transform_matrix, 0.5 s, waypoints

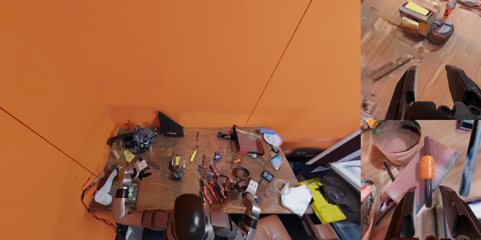R 206 -389 66, 61 -35 -72, -49 -87 1, 27. L 260 247 179, 32 -62 -71, -88 -48 2, 34. Camera -65 17 1072, 65 4 -76, 3 -100 -3
right matrix: 0.626 -0.492 0.605 0.206 -0.350 -0.870 -0.346 -0.389 0.697 0.005 -0.717 0.066; gripper: 0.027
left matrix: 0.352 -0.878 0.324 0.260 -0.620 -0.478 -0.623 0.247 0.701 0.019 -0.713 0.179; gripper: 0.034

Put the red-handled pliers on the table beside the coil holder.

right matrix: 0.731 -0.265 0.629 0.200 -0.194 -0.964 -0.181 -0.330 0.654 0.010 -0.756 0.110; gripper: 0.028
left matrix: 0.351 -0.878 0.324 0.260 -0.618 -0.477 -0.624 0.247 0.703 0.019 -0.711 0.179
